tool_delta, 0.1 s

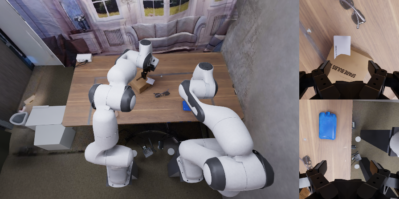R 266 945 504, -1 100 -5, 6 -5 -100, 85. L -25 1046 795, 1 100 0, -41 1 -91, 74. Camera 1245, 0 88 48, 100 0 0

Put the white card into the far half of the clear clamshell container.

L498478520498499504501
